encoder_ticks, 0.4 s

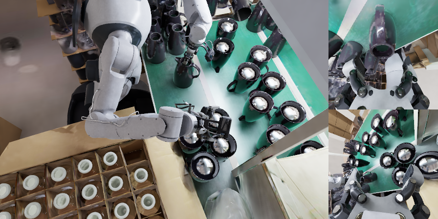R joints -118 -35 161 -112 10 20 73, 358 -517 390, 79 21 -58, -21 -79 -57, 121. L joints -13 -89 12 -81 -23 47 -78, 324 -53 216, -15 7 -99, -48 -87 1, 103. Camera 129 -823 1147, 4 45 -89, 100 -8 0
707,1655,3875,777,2162,2271,2883,121,1895,1036,2188,1127,1787,2583,1157,103

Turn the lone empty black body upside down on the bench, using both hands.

707,1655,3875,777,2162,2271,2883,121,1874,1027,2218,1127,1743,2575,1185,103
